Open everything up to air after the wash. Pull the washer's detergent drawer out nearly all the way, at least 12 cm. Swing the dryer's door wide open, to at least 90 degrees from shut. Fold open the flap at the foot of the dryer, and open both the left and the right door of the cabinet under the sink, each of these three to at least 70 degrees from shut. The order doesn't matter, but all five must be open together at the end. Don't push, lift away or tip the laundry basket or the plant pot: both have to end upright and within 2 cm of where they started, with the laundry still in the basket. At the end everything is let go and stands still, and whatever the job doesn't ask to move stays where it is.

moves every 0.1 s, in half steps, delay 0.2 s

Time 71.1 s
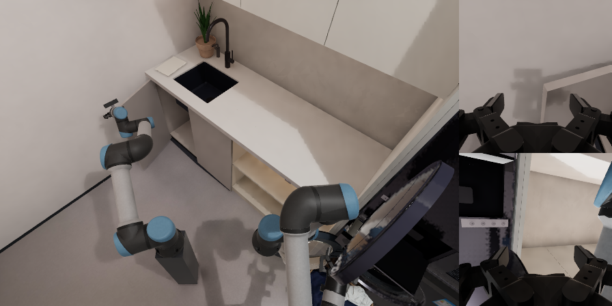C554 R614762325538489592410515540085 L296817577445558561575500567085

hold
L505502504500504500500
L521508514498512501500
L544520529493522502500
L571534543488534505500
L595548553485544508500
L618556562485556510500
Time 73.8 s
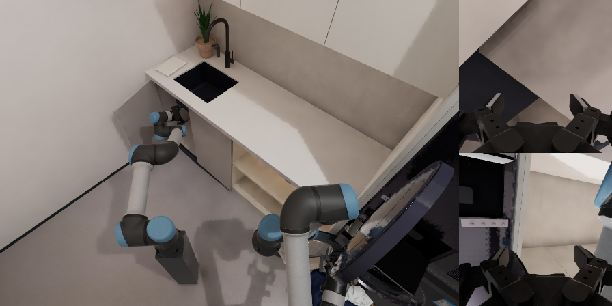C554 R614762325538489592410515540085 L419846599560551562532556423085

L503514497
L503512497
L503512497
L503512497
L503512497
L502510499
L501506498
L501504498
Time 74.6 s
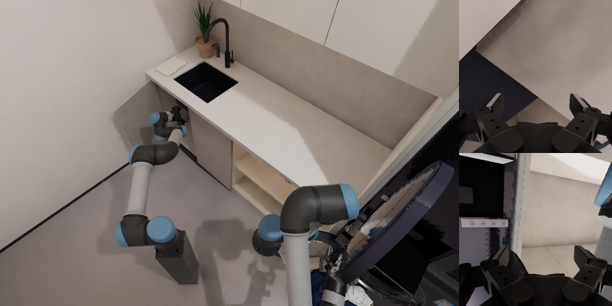C554 R614762325538489592410515540085 L419847599560551561532555423085

hold
hold
hold
L510502507
L519504514
L517504513
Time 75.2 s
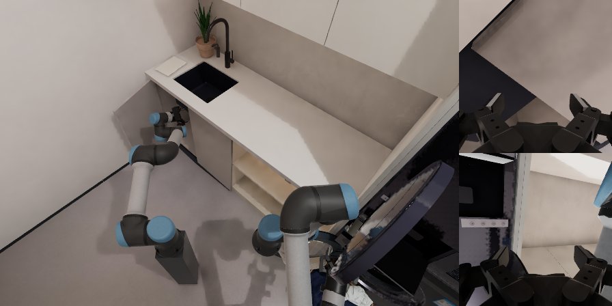C554 R614762325538489592410515540085 L420848599560551561532555423085

L515504513
L519504514
L523504515
L522504510
L517504505
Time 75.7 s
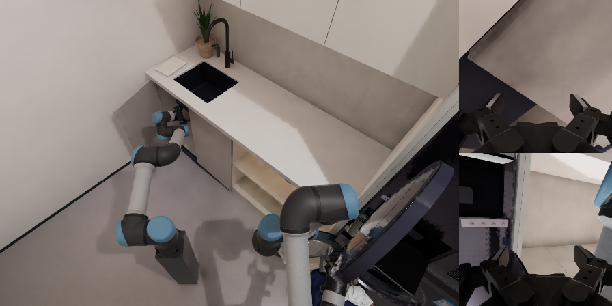C554 R614762325538489592410515540085 L424848602560551561532555423085

L516504502
L511504497
L510504494
L506500493
L505494495
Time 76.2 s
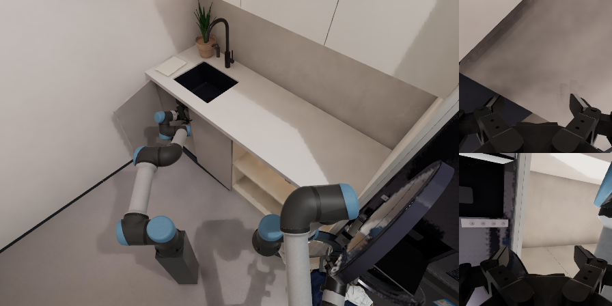C554 R614762325538489592410515540085 L427849602560551561532555423085

L504494493499500498500
L503494490497502495500
L500492485494502492500
L497492481492502492500
L494492476489502489500
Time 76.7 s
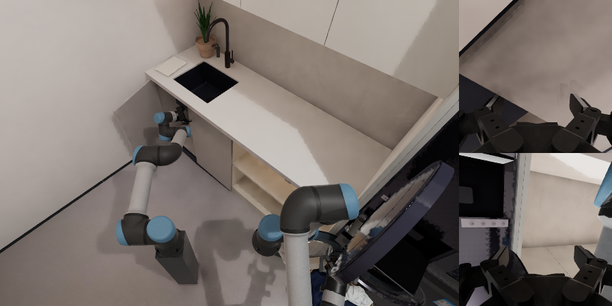C554 R614762325538489592410515540085 L426849601561551561533553422085

L491490473489504487500
L491490473489504487500
L490490470489504487500
L492490471487502486500
L490490470487502486500
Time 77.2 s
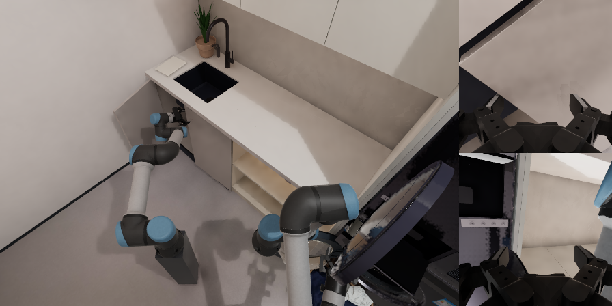C554 R614762325538489592410515540085 L422848595565550556537544418085

L492490471487502486500
L492490471487504488500
L492490471487504488500
L492490471487504488500
L492488469487502486500
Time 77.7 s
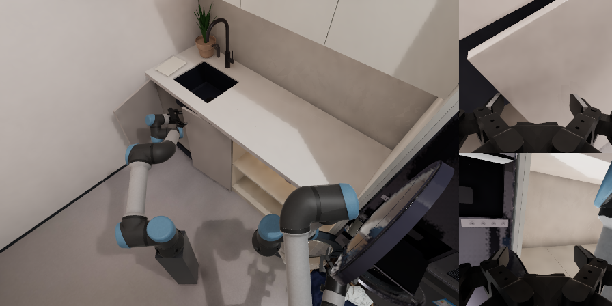C554 R614762325538489592410515540085 L418847589570549551540532414085

L492488469487502486500
L498490479490502491500
L497490481491504493500
L496490478490504493500
L492488469487504488500
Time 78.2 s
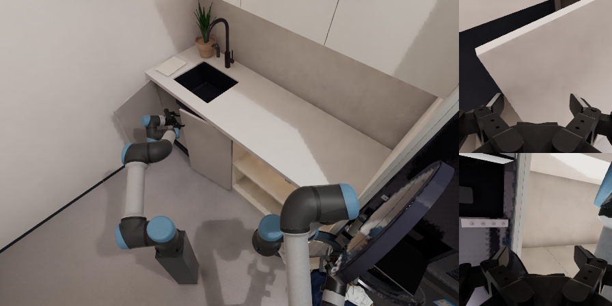C554 R614762325538489592410515540085 L415846584574548547541522412085

L492488469485502487500
L494488469487502488500
L493488471486504490500
L493488473488504490500
L496490476488504492500
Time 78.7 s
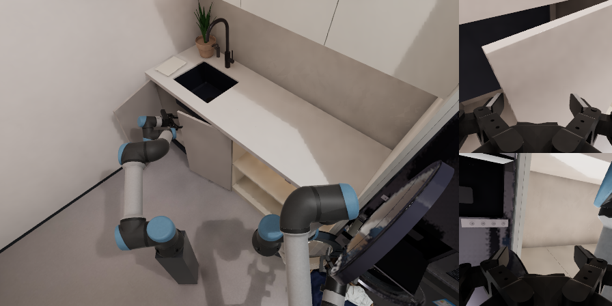C554 R614762325538489592410515540085 L412845577578547541541510410085

L497490481490502493500
L497490487493502494500
L496492491495502495500
L495492496
L492494500
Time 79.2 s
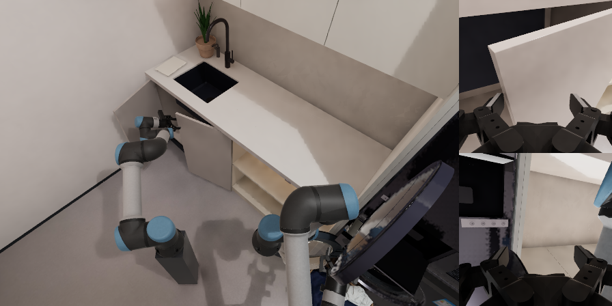C554 R614762325538489592410515540085 L410844574581546537540501409085

L490492507
L488494513
L493498517
L497500518
L507502519
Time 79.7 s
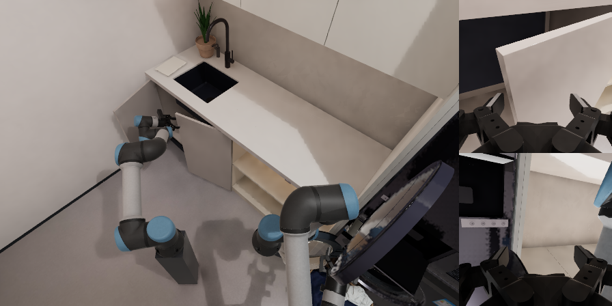C554 R614762325538489592410515540085 L409843575582545536540501408085

L516502519
L525504513
L529504508
L522504504
L513504497
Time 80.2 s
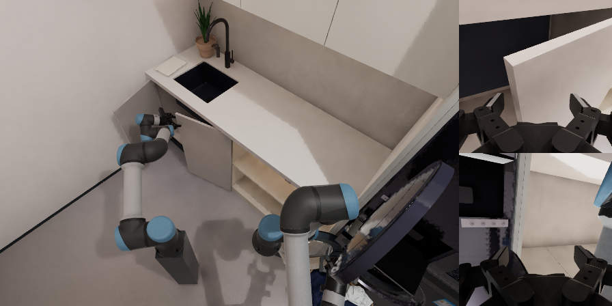C554 R614762325538489592410515540085 L412843578582545536540501408085

L505506491
L502504484
L498498485
L495492482
L491490481500498500500
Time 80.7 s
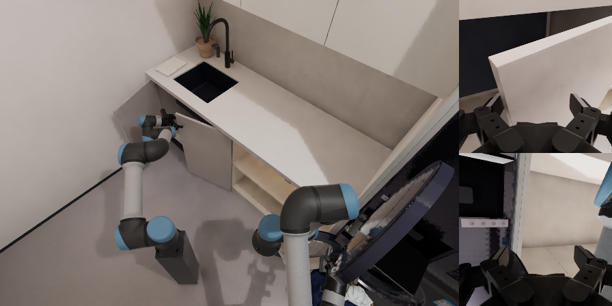C554 R614762325538489592410515540085 L414844576582545535540500408085

L488490476
L487490473
L485488471
L485488471
L485488473502496501500
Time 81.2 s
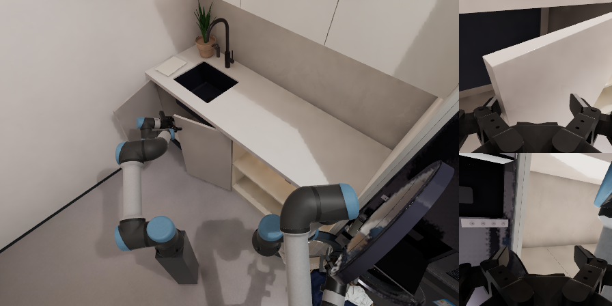C554 R614762325538489592410515540085 L412845570582545536540499409085

L485488473
L483488472
L483488470501498498500
L485488473
L485488473502496499500
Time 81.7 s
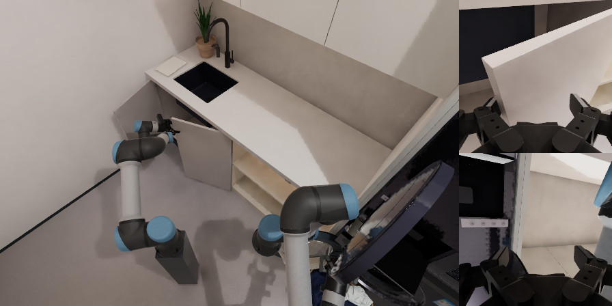C554 R614762325538489592410515540085 L409845564581545537542499409085

L485488473502494501500
L483488470502494501500
L483488470500494500500
L485488471502494501500
L485488471502494501500
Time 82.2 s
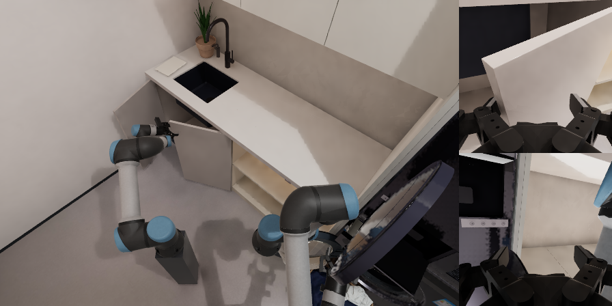C554 R614762325538489592410515540085 L407845557580545540545499411085

L487488473502494501500
L487488473
L487490473502494501500
L485490471502494501500
L488490470502492501500
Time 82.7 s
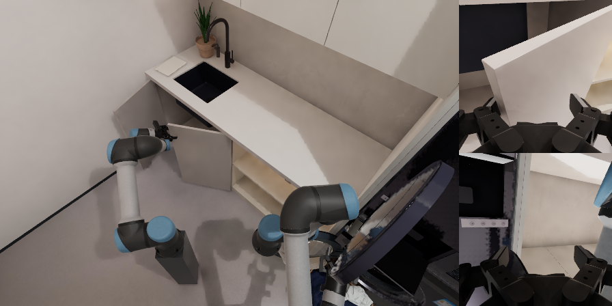C554 R614762325538489592410515540085 L405844550579545543548499412085

L488488470500494500500
L488490470500494500500
L487490473
L489490474502494501500
L489490472502494501500
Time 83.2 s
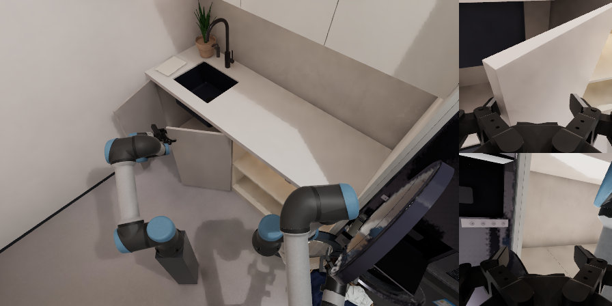C554 R614762325538489592410515540085 L404845543577545546552499414085

L490490470502492501500
L490490468502492501500
L492490471502492501500
L490490470502494501500
L490490475
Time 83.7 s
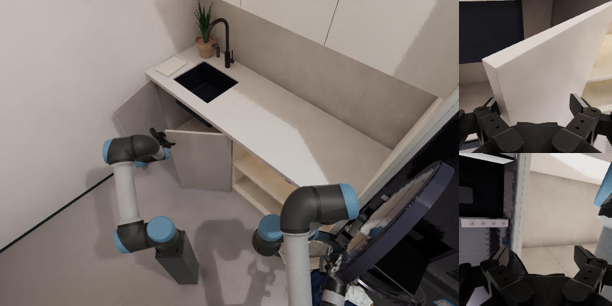C554 R614762325538489592410515540085 L403844535574544550556499417085

L491490473502494501500
L493490471502494501500
L494490469502492501500
L494490469500494500500
L494490469500492500500
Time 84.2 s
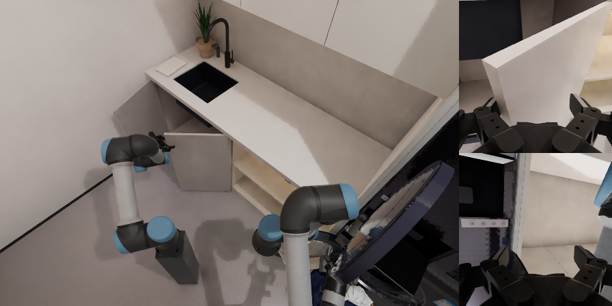C554 R614762325538489592410515540085 L402844529573544552558500419085

L494490469500494500500
L493492473502494501500
L495492474502494501500
L495492472502494501500
L496492470502494501500
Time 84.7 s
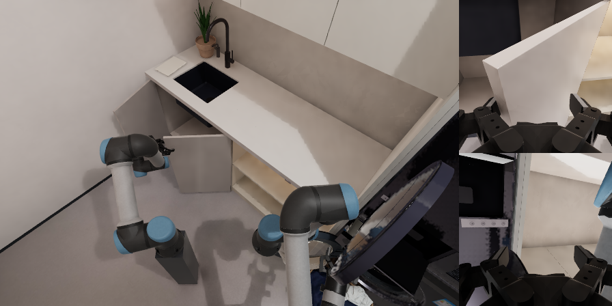C554 R614762325538489592410515540085 L402844522571544555562499421085

L498492470502494501500
L498492470502492501500
L498490468500492500500
L497492472502494501500
L499492473502494501500
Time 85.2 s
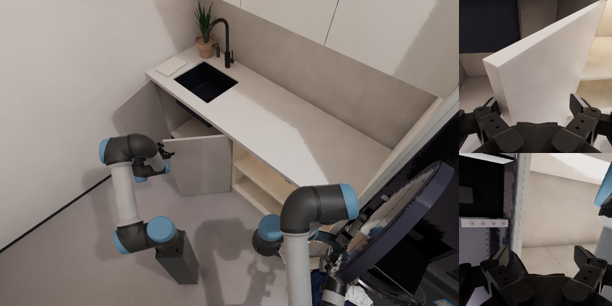C554 R614762325538489592410515540085 L403844515568544559565500424085

L501492473
L502494469500494500500
L502494469500494500500
L502494469501492498500
L504492470502494501500
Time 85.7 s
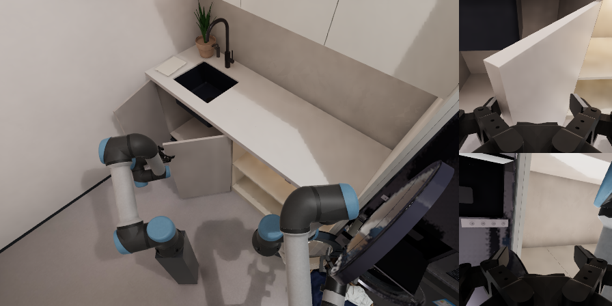C554 R614762325538489592410515540085 L403844508566544561568500427085

L505492474502494501500
L505496474
L507496475500494500500
L508496471
L509496469500494500500
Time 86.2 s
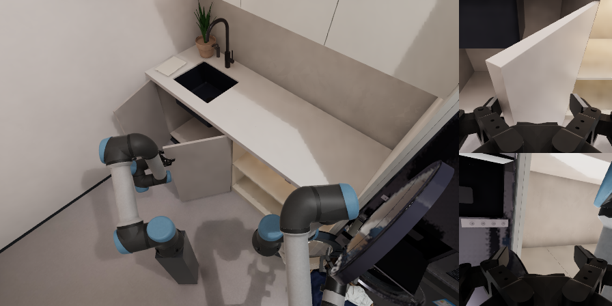C554 R614762325538489592410515540085 L405844501563544564571500430085

L509494469502494499500
L508494471502494499500
L507496473502494501500
L507500473
L510500472500494500500
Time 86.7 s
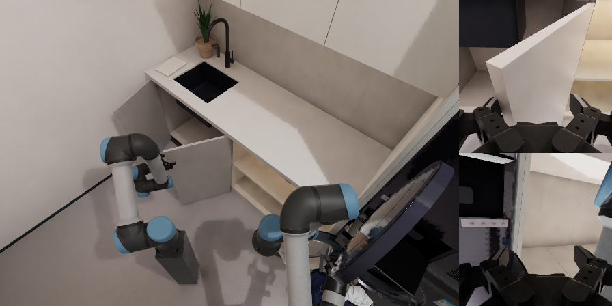C554 R614762325538489592410515540085 L407843494561543567574500433085

L512500470500494500500
L512500470500494500500
L512502470500494500500
L510502470
L510502470498494499500
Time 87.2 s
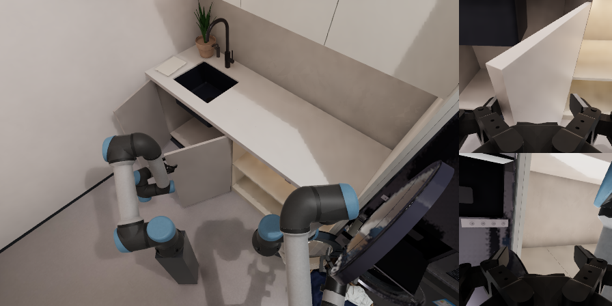C554 R614762325538489592410515540085 L409843488558543570577501436085

L512502472498494499500
L514502471500494500500
L514504471500494500500
L515502469
L514502471498494499500
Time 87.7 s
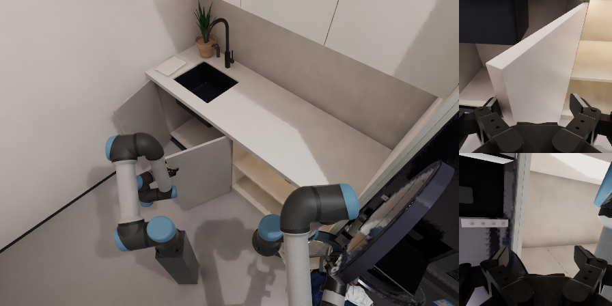C554 R614762325538489592410515540085 L412843481555542572579501439085

L514502471500494500500
L514504473500494500500
L513504475
L513502477500496500500
L509502482
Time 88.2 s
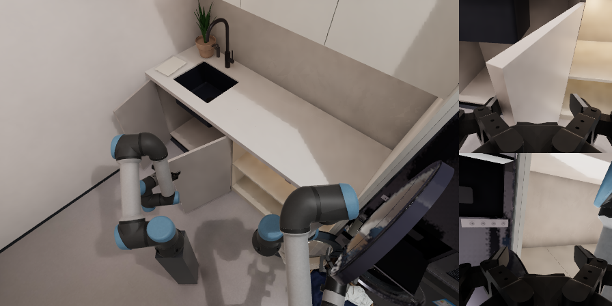C554 R614762325538489592410515540085 L415843475552542574582501442085

L508502488
L496496499
L486490506
L472448511
L464412509
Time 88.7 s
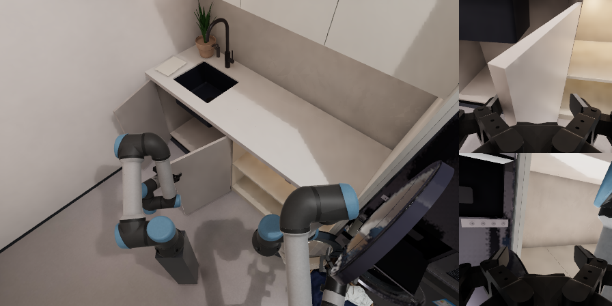C554 R614762325538489592410515540085 L416842473551543575582500443085

L461374499
L461370491
L474410491
L487458496
L496496501
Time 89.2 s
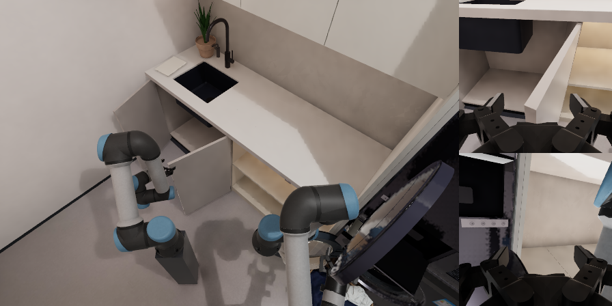C554 R614762325538489592410515540085 L409820473551543575582500443085

hold
hold
hold
hold
hold
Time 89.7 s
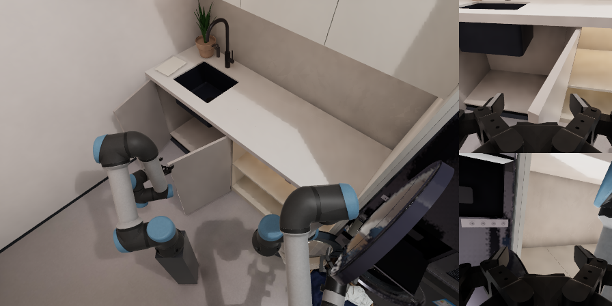C554 R614762325538489592410515540085 L408820473551543575582500443085

hold
hold
hold
hold
hold
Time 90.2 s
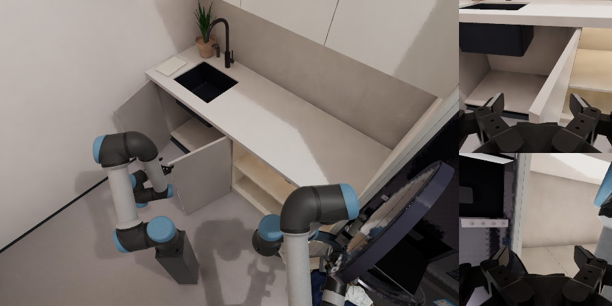C554 R614762325538489592410515540085 L408819473551542575582500443085

hold
hold
hold
hold
hold
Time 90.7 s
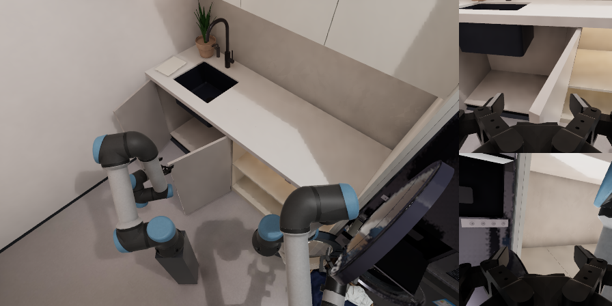C554 R614762325538489592410515540085 L408819473551542575582500443085

done
